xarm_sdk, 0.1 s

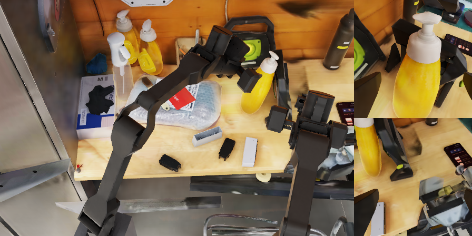R 357 -240 270, 74 -3 -67, -4 -100 0, 86. L 540 -65 220, 57 -64 -51, -69 -71 12, 82. Camera -312 -100 1175, 53 17 -83, 29 -96 0
right.set_servo_cartesian([357.2, -239.8, 270.0, 179.6, -48.0, -1.9])
right.set_gripper_position(850)
left.set_servo_cartesian([540.0, -65.5, 220.3, 166.7, -58.5, -32.6])
left.set_gripper_position(815)

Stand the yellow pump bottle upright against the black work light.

right.set_servo_cartesian([357.2, -239.8, 270.3, 179.6, -48.1, -1.8])
left.set_servo_cartesian([528.2, -51.4, 235.0, 166.1, -58.7, -32.0])
left.set_gripper_position(848)
